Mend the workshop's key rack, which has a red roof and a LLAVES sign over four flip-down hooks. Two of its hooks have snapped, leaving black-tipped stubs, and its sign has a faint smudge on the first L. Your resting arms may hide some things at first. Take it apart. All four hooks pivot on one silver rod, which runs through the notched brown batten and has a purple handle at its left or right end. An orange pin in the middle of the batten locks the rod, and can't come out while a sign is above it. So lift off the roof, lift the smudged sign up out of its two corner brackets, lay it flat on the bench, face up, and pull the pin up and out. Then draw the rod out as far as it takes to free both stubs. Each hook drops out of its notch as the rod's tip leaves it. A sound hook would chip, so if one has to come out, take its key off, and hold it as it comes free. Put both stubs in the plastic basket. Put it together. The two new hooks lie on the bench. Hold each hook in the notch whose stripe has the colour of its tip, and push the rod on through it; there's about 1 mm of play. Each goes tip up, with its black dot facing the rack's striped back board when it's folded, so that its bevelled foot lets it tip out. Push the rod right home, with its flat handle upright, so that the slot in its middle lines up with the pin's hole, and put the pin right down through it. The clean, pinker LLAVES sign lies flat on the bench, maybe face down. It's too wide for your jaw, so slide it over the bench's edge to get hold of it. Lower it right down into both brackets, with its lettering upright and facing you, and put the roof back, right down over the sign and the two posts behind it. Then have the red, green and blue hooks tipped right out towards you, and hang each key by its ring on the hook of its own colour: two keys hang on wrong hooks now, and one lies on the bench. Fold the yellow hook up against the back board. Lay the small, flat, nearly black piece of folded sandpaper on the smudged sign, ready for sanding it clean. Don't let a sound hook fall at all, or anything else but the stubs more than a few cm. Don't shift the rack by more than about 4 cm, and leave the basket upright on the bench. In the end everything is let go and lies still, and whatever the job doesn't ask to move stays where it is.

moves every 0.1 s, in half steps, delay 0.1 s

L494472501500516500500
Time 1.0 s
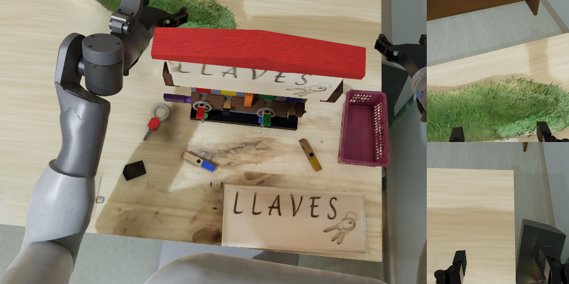C575 R593666348505556583600497497072e591658218 L479668367527555579595500468072e434658248

L489442501498530501500
L474422507500534504500
L477422508502534504500
L474428507500534504500
L476426506500536504500e409398542
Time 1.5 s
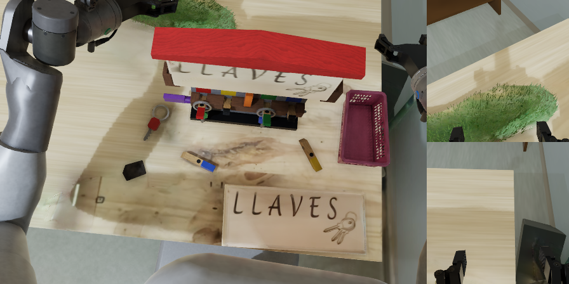C575 R593666348505556583600497497072e591658218 L477652366550557566580499440072e417644256

L478426505500534504500e421392538
L475430504500534504500
L485434497498534505500
L486434494499532507500
L500438484499534507500
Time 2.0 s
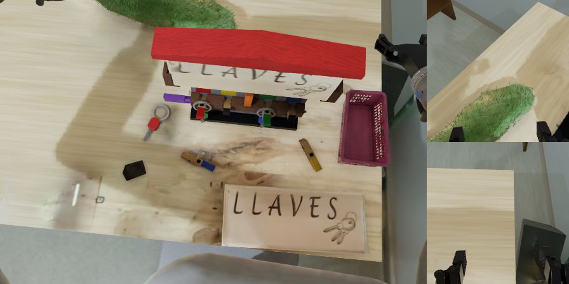C575 R593666348505556583600497497072e591658218 L474635364567560545556499417072e404622265

L504442478498534510500
L516450466497534511500
L523454458498532513500
L531466452498530513500e500446516
L532474453498526510500e497448511
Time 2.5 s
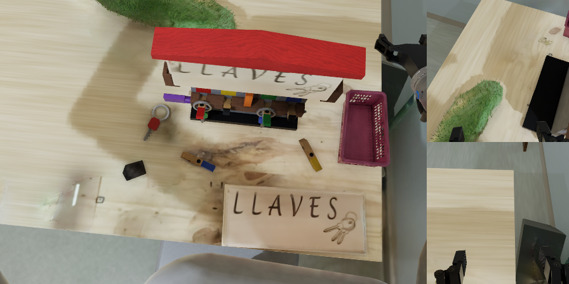C575 R593666348505556583600497497072e591658218 L480624354571567522529500404072e404609271

L522482461498520510500
L514488479499510507500
L513490482500510504500
L515492478498512505500e496470502
L516492480500510504500e496464502
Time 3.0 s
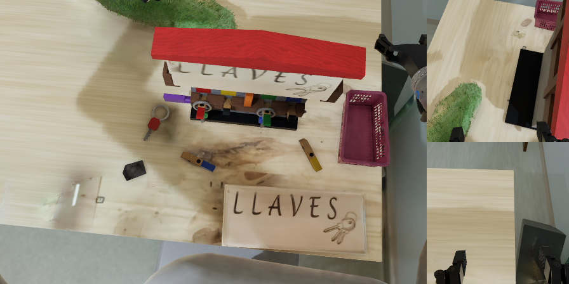C575 R593666348505556583600497497072e591658218 L484622346569571511516500401072e404602273

L509492486501506506500
L506494486500506504500
L509494486499506503500
L510494488499506503500e497472499
L510494488499508503500e497468499
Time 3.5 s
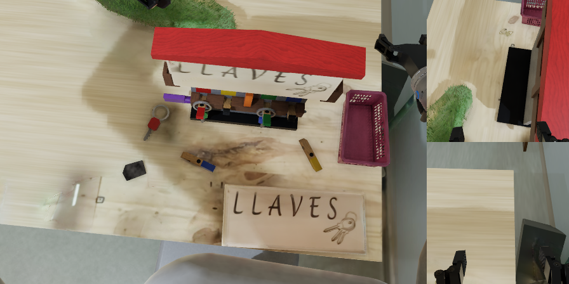C575 R593666348505556583600497497072e591658218 L487620343568573507511499401072e403597274

L502494492502506504500
L502496495
hold
hold
hold
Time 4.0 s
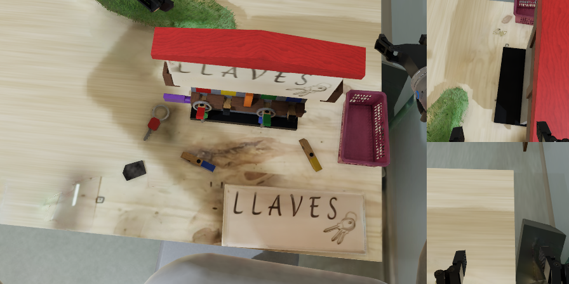C575 R593666348505556583600497497072e591658218 L487620342567574506508500400072e404594274

L525504482499504503500
L550508466499508503500
L565510456501512502500
L539506472501508502500e505484504
L539506472501508502500e507478505
L547508470502510504500
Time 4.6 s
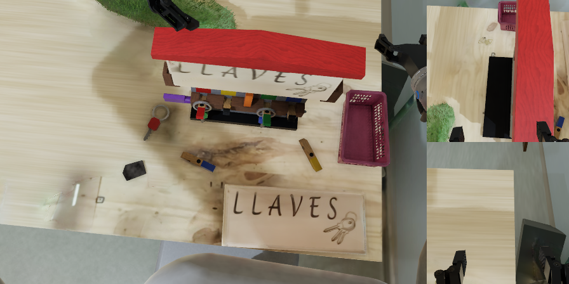C575 R593666348505556583600497497072e591658218 L498621334566575501502500400072e406593276

L561510458499514503500
L539506472498508501500
L539510475499506503500
L552514470501508502500e519488515
L561516461501512502500e522486515
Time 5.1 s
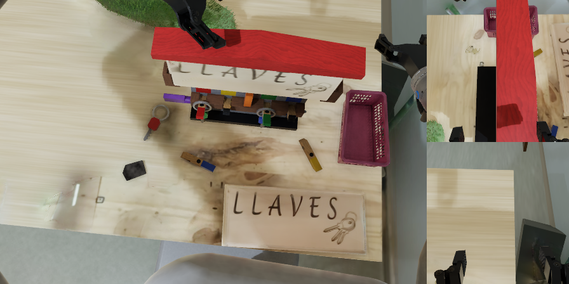C575 R593666348505556583600497497072e591658218 L511623326565576495493500400072e409592279

L542524477501506502500
L534528487
L527530490498502501500
L519518492
L514516497
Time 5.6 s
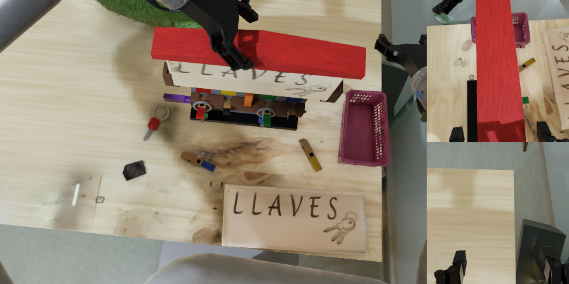C575 R593666348505556583600497497072e591658218 L519629322564577493490500401072e413592281

L512516501
L512516498e505496504
L511514499e504494503
L509512500
L511512499
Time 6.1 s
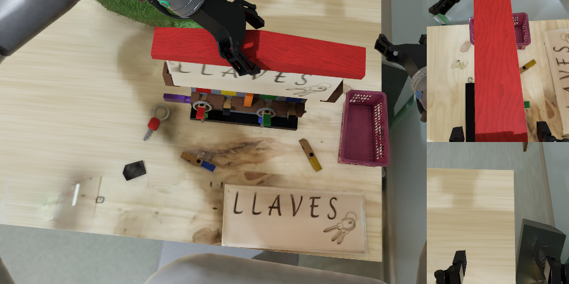C575 R593666348505556583600497497072e591658218 L521632322564577493490500400072e414592282

L511512499
L506508499500500500463
L504504498500500500463
L502502499500500500474
L500502500500500500489
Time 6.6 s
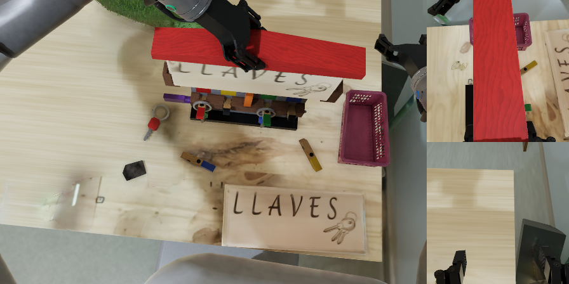C575 R593666348505556583600497497072e591658218 L522634322564577493490500401047e415592283

L500502500500500500489
L500502500500500500489
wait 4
L500474500
L500446500
L480444518501496497490
L458460536499492494490
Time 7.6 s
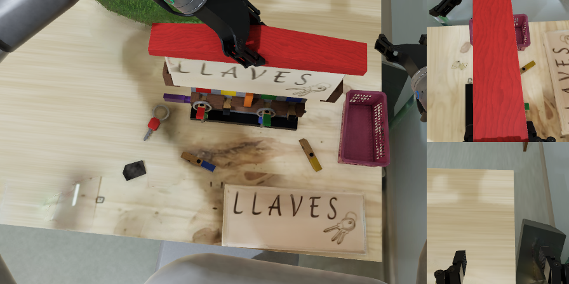C575 R593666348505556583600497497072e591658218 L521627322564577493490499400047e414591282

L440476548496488493490
L462484531497492495490
L461488530500492496490
L450490534500492496490
L434492547497488495490
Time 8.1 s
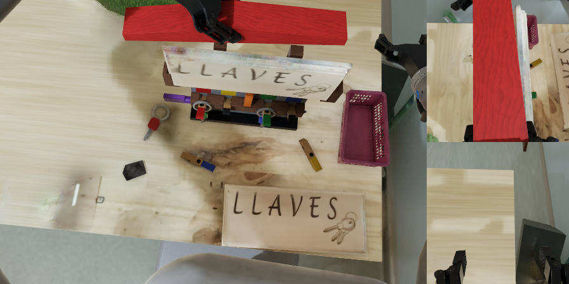C575 R593666348505556583600497497072e591658218 L509625331567574497498497400047e409590279

L438508538497488495490
L437524531499490498490
L437532527499490498490e472500474
L442538520499492498490e474500473
L445546516501492502490
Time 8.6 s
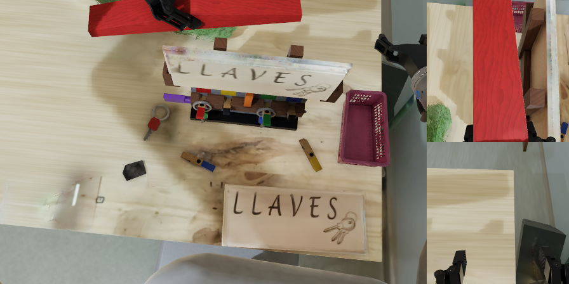C575 R593666348505556583600497497072e591658218 L494631338569572501506496400047e403591273

L449550511501492502490
L470530507
L469530505
L462540509503496501490
L448556510499492503490
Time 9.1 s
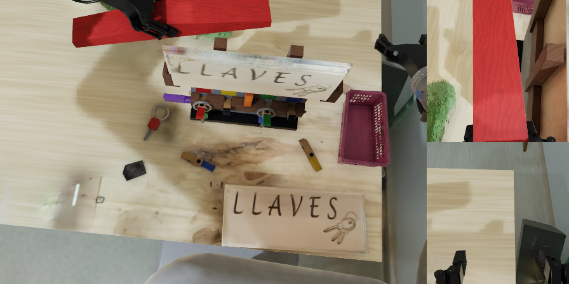C575 R593666348505556583600497497072e591658218 L484643340568573505510497401047e399594269

L471532504
L470530507500496500490
L462540509503496501490
L448556510501492502490
L470532507
